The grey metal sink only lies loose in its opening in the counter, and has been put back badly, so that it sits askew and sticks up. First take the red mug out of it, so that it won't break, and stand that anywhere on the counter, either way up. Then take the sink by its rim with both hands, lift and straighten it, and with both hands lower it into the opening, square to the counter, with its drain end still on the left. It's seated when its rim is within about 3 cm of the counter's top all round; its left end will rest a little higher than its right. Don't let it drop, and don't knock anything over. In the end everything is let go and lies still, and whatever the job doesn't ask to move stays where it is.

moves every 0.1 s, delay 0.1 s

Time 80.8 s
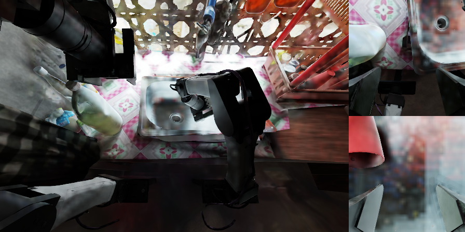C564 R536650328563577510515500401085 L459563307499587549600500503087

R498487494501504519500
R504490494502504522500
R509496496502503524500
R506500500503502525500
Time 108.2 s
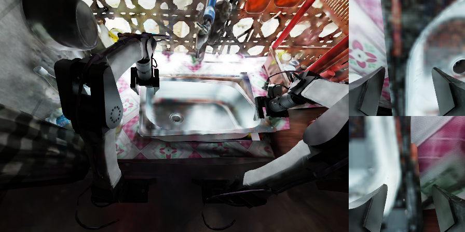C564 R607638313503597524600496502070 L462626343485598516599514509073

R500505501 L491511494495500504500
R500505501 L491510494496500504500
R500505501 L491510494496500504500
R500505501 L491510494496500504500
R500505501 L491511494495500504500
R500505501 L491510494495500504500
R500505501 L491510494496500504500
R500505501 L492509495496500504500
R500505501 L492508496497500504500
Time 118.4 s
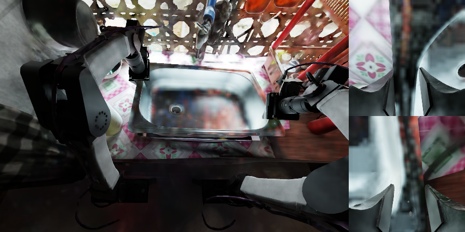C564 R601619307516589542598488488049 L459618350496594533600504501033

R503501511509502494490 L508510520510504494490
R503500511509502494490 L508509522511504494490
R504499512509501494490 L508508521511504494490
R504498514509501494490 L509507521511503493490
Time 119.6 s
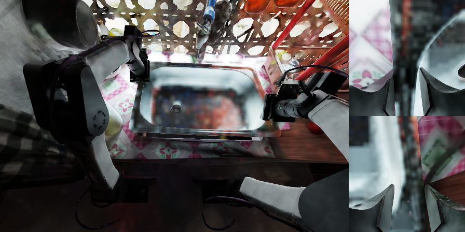C564 R600619308521585548597485483048 L459623355501591541600500499033

R506498512506500495490 L508503515508502495490
R506498512506500495490 L508502515508502495490
R506498512506500495490 L508502515508502495490
R507497512506500495490 L508502515508502495490
R508496511505500495490 L509502514507502495490
R509495510505500495490 L510502513507502495490
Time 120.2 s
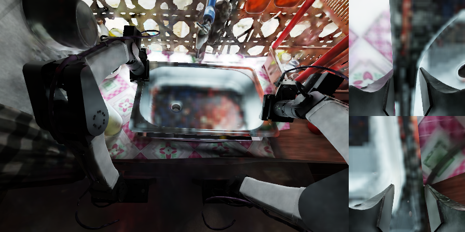C564 R599620308521584549597485483048 L459623355501591542600500498033

R509494509505500495490 L510502512506502495490
R509494509504500495490 L510502512506502495490
R509494509504500495490 L510502512506502495490
R509494509504500495490 L510502512506502495490
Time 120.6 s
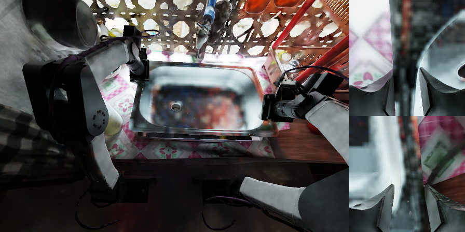C564 R599620308521584550597485483048 L459623356501591542600500498033

R509494509504500495490 L510502512506502495490
R509494509504500495490 L510502512506502495490
R508495509504500495490 L509501511506502495490
R507495508504500496490 L508499510505501496490
R506496506503500496490 L507498508504501497490
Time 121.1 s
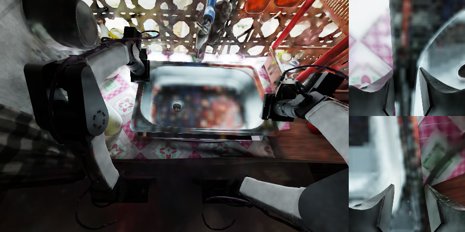C564 R600620309523583551597484482048 L459624357503590544600498498033

R505497505502500497490 L506498507503501497490
R505497504502500497490 L506498506503501497490
R505497504502500497490 L506498506503501497490
R505497504502500497490 L506498506503501497490
R505497504502500497490 L506498506503501497490
R505497504502500497490 L506498506503501497490
R505497504502500497490 L506498506503501497490
R504498503501500497490 L505498505502501498490
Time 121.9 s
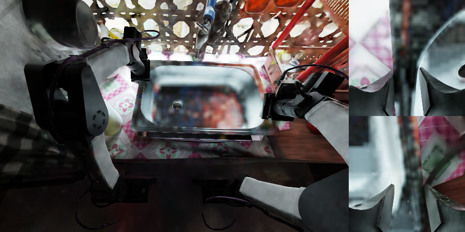C564 R600619310523582552597484482048 L460624358503589545600497498033

R504498502 L504499503
R503499500 L504499502
R503499500 L504499501
R503499500 L504499501
R503499500 L504499501
R503499500 L504499501
R503499500 L504499501
R503499500 L504499501
R502499500 L503499501
R503499500 L504499501
R502499500 L503499501
R501505501501500499490 L503508502
R501510502 L502517503501500499490
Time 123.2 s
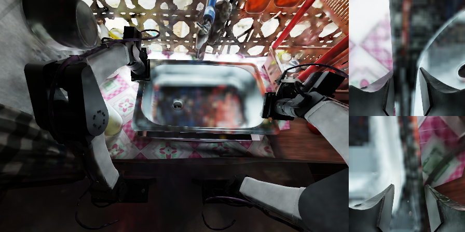C564 R601619311524581553597483482048 L460623358504589546600497498033

R501517502501501498490 L503526504502500498490
R501521502501501498490 L504532505
R501523502 L503531505
R502523504 L504529506
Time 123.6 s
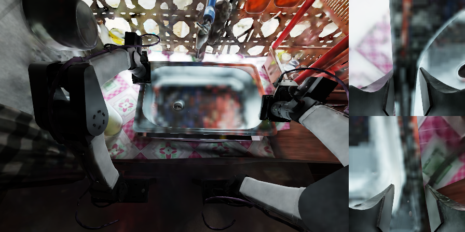C564 R601623311526580555597482481048 L460628359505587548600496497033

R503524504 L504530505
R504528503 L504531503
R505530501498500502490 L505531501
R506530500498500502490 L506530499498500501490
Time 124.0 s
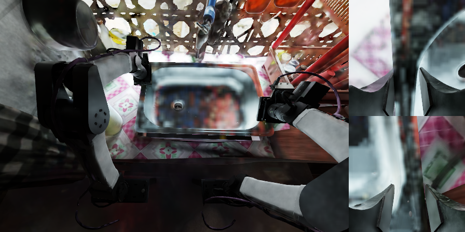C564 R601627312526578556596481481048 L461631360506586550600495497033

R506530499498500503490 L507528499
R507530498498500503490 L508526499498500502490
R506524498498500503490 L507523499497500501490
R504524498498500503490 L506524498497500501490
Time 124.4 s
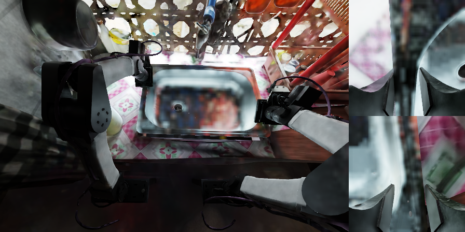C564 R602633312526579556597482481048 L462635361505586551600497497033

R503523498498500503490 L504524497497499501490
R503524497498500503490 L503525497497499501490
R502523496497500503490 L503524496496499501490
R502522495497501503490 L503524496496499501490
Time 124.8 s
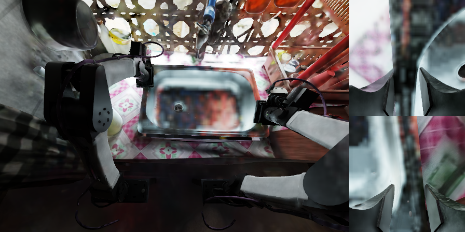C564 R602635313525578557597483481048 L462636361504586551600497497033

R502523495497501503490 L503524496496499501490
R502524495497500503490 L503525496496499502490
R502524495497500503490 L503524495496499502490
R501521494497500503490 L502523495496499501490
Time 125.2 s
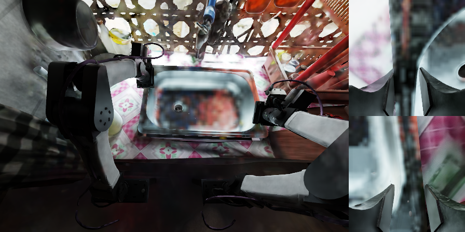C564 R603637313525579557597483481048 L462637361504586551600498497033

R501518495497500503490 L502521495496499501490
R501516495497500503490 L502521495496499501490
R500516495497500503490 L502520496496499501490
R500516495497500503490 L501520495496499501490
R500516495497500503490 L501521495496499501490
R500516495497500503490 L502521495496499501490
R500516495497500503490 L502521495496499501490
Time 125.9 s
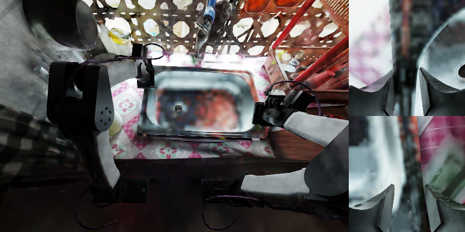C564 R603638313525579557597483481048 L462638361503586551600498497033

R500514494497500503490 L502520495496499500490
R499510494498500502490 L502519496496500500490
R499506495 L503519496496500499490
R499505496 L502518497496499499490
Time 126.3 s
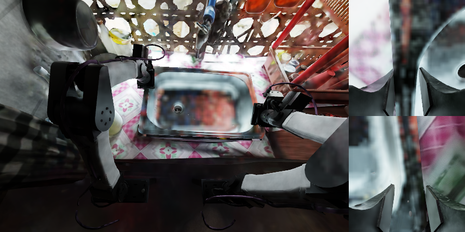C564 R603641313524580556597484481048 L462638361502586551600499497033

R499504497 L502518497496499499490
R499504497 L502518497496499499490
R499504497 L502518497496499499490
R499504497 L502518497496499499490
R499503497 L502516497497499499490
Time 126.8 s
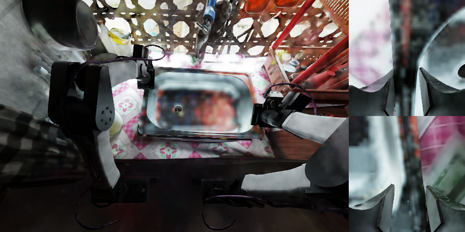C564 R603641312524580555597484481048 L462640360503587550600499497033

R498502498 L501511498
R498501499 L500509499
R498501499 L501509498
R498501499 L500509498
R498501499 L500509499
R498501499 L500509499
R498501499 L501509498
R498501499 L501509499
R498501499 L500509498
R498501499 L500509498
R498501499 L501509499
R498503499499500502508 L501509499498499500508
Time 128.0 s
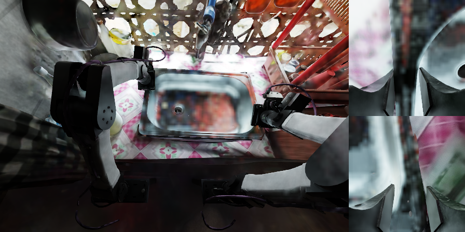C564 R603642312524580555597484481048 L463640360503587550600499497033

R498506499 L500509498
R498509499 L500509499
R497512498 L500509498
R493516491495502504508 L501509497497499498500
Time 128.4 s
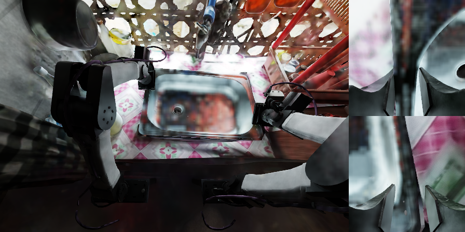C564 R604640315525576560597482483045 L463640361501586550600500497033

R493519487494502505500 L501509497497499498500
R500500500500500500500 L500500500500500500500
R500500500
R500502497
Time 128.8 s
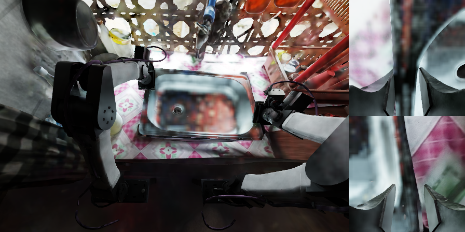C564 R605639317524574562597482484044 L463640361501586550600501497033

R500504495498502501500
R500504494497503501500
R500505493496503501500
R500506492496503501500
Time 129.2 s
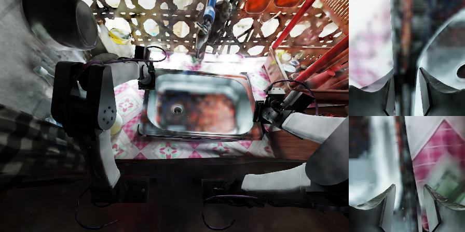C564 R605638318524573564597482485044 L463640361501586551600501497033

R500506491496503501500
R500506491496503501507 L500501499500500500520
R500506491495504501507 L500501499500500500520
R500507490495504501505 L499503494497500500514
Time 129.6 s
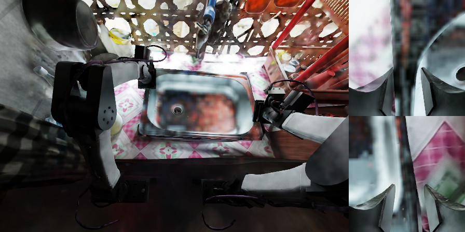C564 R604638319523572565597482486047 L463639363501584554600501497045

R502507489495505501500 L497507486493500500500
R502507489495505501500 L497509482491500500500
R502507489495505501500 L497510481490500500500
R500500483495505501500 L497502475490500501500
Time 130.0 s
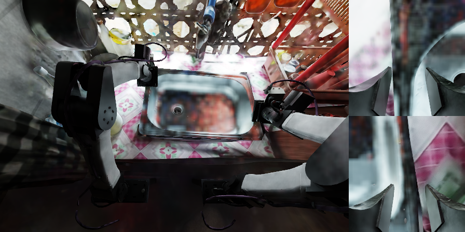C564 R604638319522572566598482487049 L464638366502581558600500497052

R497493477495505501500 L497495470490500500500
R492479467495505501500 L499480460489500501500
R487471457494505502500 L500466451489500501500
R482469452490504505515 L504459443487500501513
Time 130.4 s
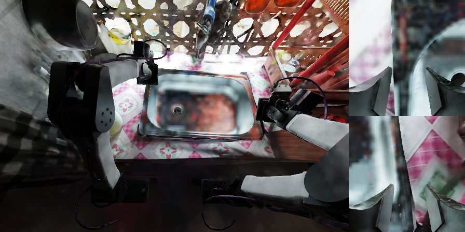C564 R606629318526567569596479484050 L464631366502579561600500496052

R480471451487503508515 L507461437485499501513
R481475455485503509519 L507471436482498501517
R483472462486502509510 L506478438480497501510
R483481467487501510511 L502485446481497502510
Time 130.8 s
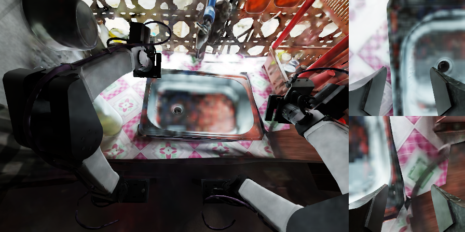C564 R605611310530566569595476482070 L470612359504577564600500493071

R482491469488501510505 L498489453482496502505
R481506474488501511500 L494499458483496502500
R481513479489500511500 L492507462484496501500
R484514483491500510500 L491512465484497501500
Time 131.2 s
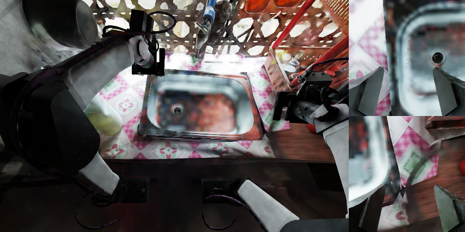C564 R605604305530568567595476482078 L472605354504579561600500494078

R486512486492501509500 L491512467485497501500
R487511488493501508500 L492512469486497501500
R487510489494501507500 L492511470487497501500
R488510489494501507500 L492511470487498501500
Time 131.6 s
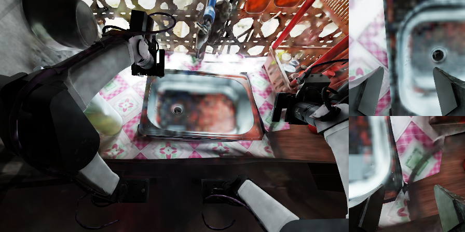C564 R604604304529570565596477482078 L472605353503580560600500494078

R488510489494501507500 L492511470487498501500
R488510489494501507500 L492511470487498501500
R488510489494501507500 L492511470487498501500
R488509489494501507500 L492511470487498501500
R488509490494501507500 L492511470487498501500
R490507492495501506500 L492511472487498501500
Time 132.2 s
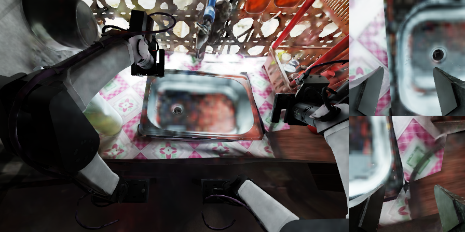C564 R603605304528572564596478483078 L472605353503580560600500495078

R492505493496501505500 L493512474488498501500
R492505494496501505500 L495513478489499501500
R492505494497501504500 L496513480490499501500
R492505494497501504500 L496512482491500501500
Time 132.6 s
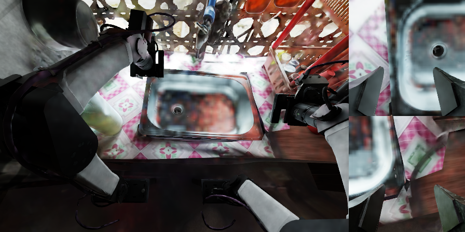C564 R603605303527572563596479483078 L471605350503582557600500496078

R493506494497501504500 L496512482491500501500
R493506494497501504500 L496512483491500501500
R493506494497501504500 L496512482491500501500
R492506494497501504500 L497512482491500501500
R492506494497501504500 L497512483491500501500
R493506494497501504500 L497512482491500501500
R494505494497501504500 L496512483491500501500
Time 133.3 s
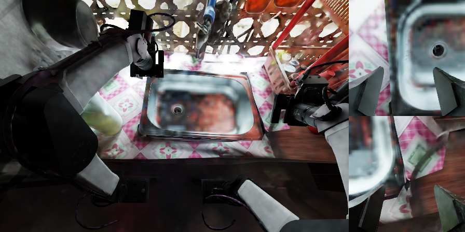C564 R602605303527573563596479483078 L471605350502582557600500496078

R494505494497501504500 L496512483491500501500
R494505495497501504500 L496512483491500501500
R494504496498501504500 L497512483491500501500
R494504496498501504500 L497512483491500501500
R494504496498501504500 L497511485492500501500
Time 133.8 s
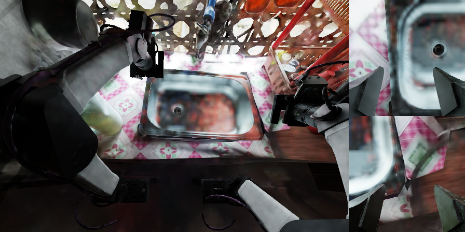C564 R602606303527573563596479483078 L471605349502583556600500496078

R494504496498501504500 L497510486493500501500
R494504496498501504500 L498509487493500501500
R494504496498501504500 L498509487493500501500
R495503497498501503500 L498509487494500501500
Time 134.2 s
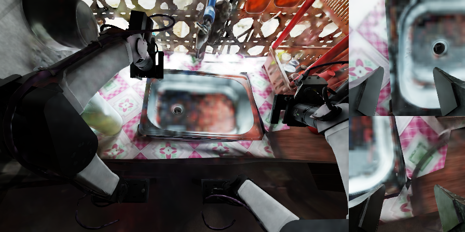C564 R602606302526574562596480483078 L471605349502583555600500496078

R496502498 L497509488494500501500
R498500499 L497509488494500501500
L497509488494500501500
L497509488494500501500
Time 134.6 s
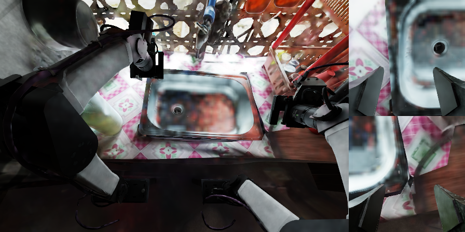C564 R601607301525575561597482483078 L471605349502583555600500496078

L497509488494500501500
L498508489494500501500
L499507491495500500500
L499505494
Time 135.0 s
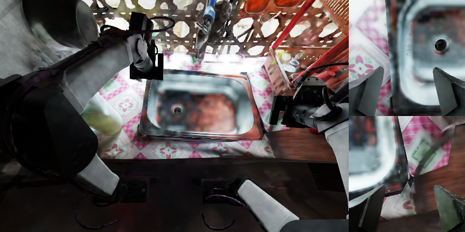C564 R601607301525575561597482482078 L470606347501585553600501496078

L500504496
L500504497
L500504497
L500504498
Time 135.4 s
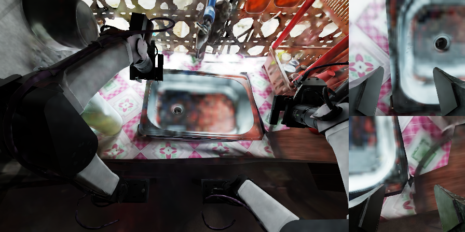C564 R601607301525575561597482482078 L470607346501586552600501496078

L500503498
L500503498
L500503498
L500503498
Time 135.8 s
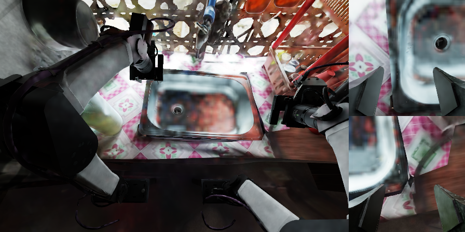C564 R601607301525575561597482482078 L470607346501586552600501496078

L500503498
L500503498
L501503498
L501503498
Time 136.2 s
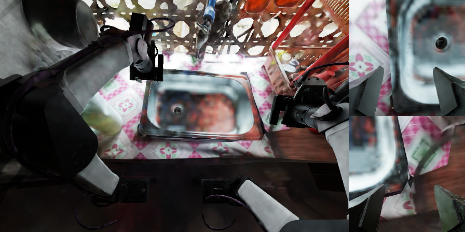C564 R601607301525575561597482482078 L470607346501586552600501496078

L500503498
